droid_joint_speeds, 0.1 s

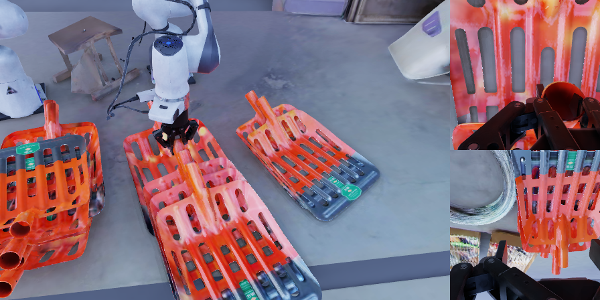R joints -4 -64 -7 -160 -3 126 -9, 346 -362 398, 49 -2 -87, 0 100 -2, 88. L joints -4 18 -11 -122 5 139 -23, 551 159 110, -1 0 -100, -7 100 0, 29. Camera 1268 -22 809, -65 31 -69, 40 92 4

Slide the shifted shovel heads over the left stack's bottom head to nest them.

[0.00, 0.00, 0.00, 0.00, 0.00, 0.00, 0.00, 0.01, -0.02, -0.52, -0.10, -0.63, -0.16, 0.08, -0.02, 1.00]
